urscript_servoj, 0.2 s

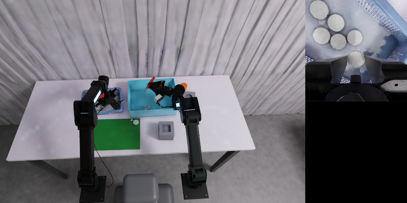R joints 4 151 92 78 -66 -74, 545 -43 205, 30 94 14, 8 12 -99, 26. L joints -3 145 116 -49 -1 135, 533 234 54, 22 -1 -98, 67 -72 16, 35. Camera -165 -30 1096, 55 -3 -83, -3 -100 1
servoj([0.0696, 2.6440, 1.6053, 1.3668, -1.1493, -1.2945]) # right
rq_move(175) # right
servoj([-0.0461, 2.5321, 2.0301, -0.8609, -0.0192, 2.3499]) # left
rq_move(149) # left

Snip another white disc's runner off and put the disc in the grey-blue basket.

rq_move(179) # right
servoj([-0.0478, 2.5851, 2.0984, -0.9405, -0.0248, 2.3565]) # left
rq_move(255) # left
